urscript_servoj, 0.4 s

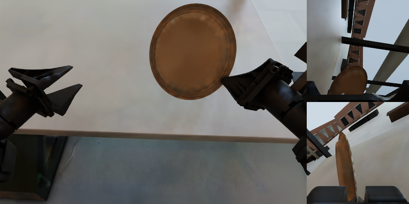R joints 7 84 35 43 -19 31, 406 -121 178, 89 44 -10, 32 -77 -54, 3. L joints 18 98 29 70 46 -100, 391 217 189, 88 -47 1, 6 15 99, 51. Camera 61 36 533, 62 1 -78, 3 -100 1
servoj([0.1205, 1.4601, 0.6050, 0.7471, -0.3346, 0.5433]) # right
rq_move(246) # right
servoj([0.3112, 1.7178, 0.5074, 1.2298, 0.7988, -1.7494]) # left
rq_move(81) # left

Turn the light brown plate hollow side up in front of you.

servoj([0.2654, 1.4276, 0.5737, 0.7189, -0.1598, -0.4195]) # right
rq_move(255) # right
rq_move(84) # left
